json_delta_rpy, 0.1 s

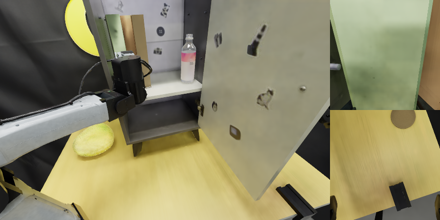R 269 -348 314, 47 2 -88, 3 -100 -1, 98. L 408 241 406, 86 51 -1, 51 -86 -2, 41. Camera -77 15 581, 82 13 -56, 13 -99 -5

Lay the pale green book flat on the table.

{"left": {"rotation": {"roll": 0.2, "pitch": 0.0, "yaw": 0.2}, "grip": 0.00}}
